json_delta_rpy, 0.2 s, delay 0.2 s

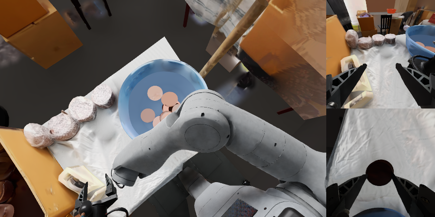R 303 141 30, 0 0 -100, 90 43 0, 69. L 354 296 168, 77 -24 -59, -29 -96 1, 82. Camera 268 23 831, 20 -17 -97, -65 -76 0

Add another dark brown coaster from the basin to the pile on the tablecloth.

{"right": {"position": {"x": 0.3, "y": 0.3, "z": -2.4}, "grip": 0.71}}
